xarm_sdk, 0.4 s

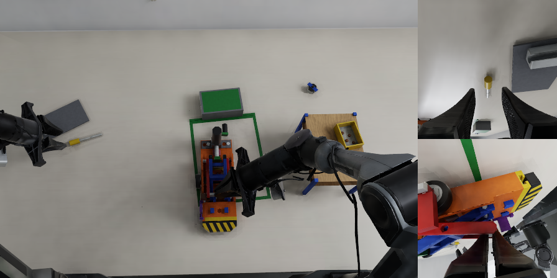R 216 -31 67, -19 72 -67, -96 0 27, 6. L 366 371 48, 17 -46 -87, 94 34 0, 36. Camera 3 3 850, 41 -1 -91, -2 -100 0
right.set_servo_cartesian([216.2, -30.6, 66.9, 158.1, 44.2, -105.5])
right.set_gripper_position(48)
left.set_servo_cartesian([365.7, 370.6, 48.3, 179.7, 29.1, 109.5])
left.set_gripper_position(307)

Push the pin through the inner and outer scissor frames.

right.set_servo_cartesian([216.4, -30.6, 66.8, 158.0, 44.2, -105.7])
right.set_gripper_position(0)
left.set_servo_cartesian([368.2, 365.9, 42.7, 180.0, 27.9, 108.7])
left.set_gripper_position(261)
